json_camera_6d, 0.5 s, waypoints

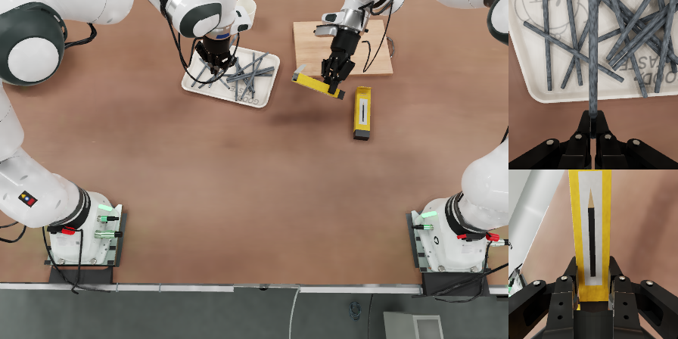R 229 -247 1065, -31 94 17, -42 -29 86, 30. L -121 -309 1077, -13 37 92, 91 41 -4, 7. Camera 1028, -1 -35 -94
{"right": {"position": [0.229, -0.247, 1.065], "rotation": [-0.854, -0.191, -0.484, -0.421, -0.293, 0.858], "gripper": 0.030}, "left": {"position": [-0.121, -0.309, 1.077], "rotation": [0.394, -0.832, 0.390, 0.910, 0.413, -0.037], "gripper": 0.007}}

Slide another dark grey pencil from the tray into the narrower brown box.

{"right": {"position": [0.229, -0.247, 1.066], "rotation": [-0.854, -0.191, -0.484, -0.421, -0.294, 0.858], "gripper": 0.000}, "left": {"position": [-0.086, -0.305, 1.001], "rotation": [0.792, -0.521, 0.319, 0.486, 0.853, 0.189], "gripper": 0.000}}
